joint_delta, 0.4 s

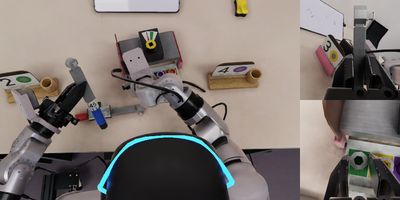R joints -59 -5 31 9 90 63 -71, 329 44 42, 59 23 -78, 37 -93 0, 22. L joints 30 68 24 -35 -101 6 -19, 258 167 183, 81 -58 -2, -46 -67 58, 14. Camera 62 15 671, 30 -1 -95, -4 -100 0

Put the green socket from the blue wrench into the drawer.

R504500506502488494511478 L500500500500500500500486
